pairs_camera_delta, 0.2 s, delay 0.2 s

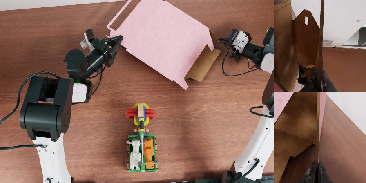R 321 -195 981, -72 -45 53, 47 -88 -11, 2. L -62 -179 881, 70 -68 23, -4 -36 -93, 2. Camera 909, -1 -33 -94

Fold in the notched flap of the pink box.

R: position x=+1 y=+0 z=+4 rotation rx=+1.8 ry=+2.6 rz=-1.0 grip=-2 | L: position x=+2 y=+1 z=-1 rotation rx=+0.3 ry=+0.3 rz=+0.5 grip=-2
